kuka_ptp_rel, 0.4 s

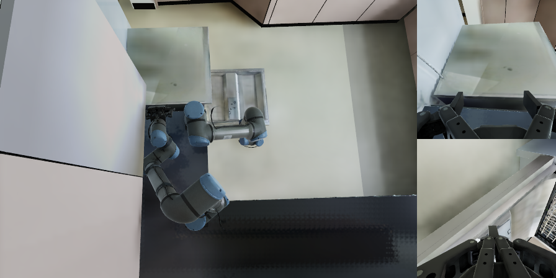R joints -262 -204 -67 -26 129 111, -371 -399 222, 44 -58 -69, 76 -18 63, 0. L joints -142 -100 -121 0 68 24, 200 -323 1075, 13 -77 -62, -99 -10 -9, 87. Camera -76 141 2418, 0 -20 -98, -100 2 0

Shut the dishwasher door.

R: PTP_REL {A1 0.29, A2 -1.40, A3 1.24, A4 1.55, A5 0.07, A6 -0.83}
L: GRIP(87.1)
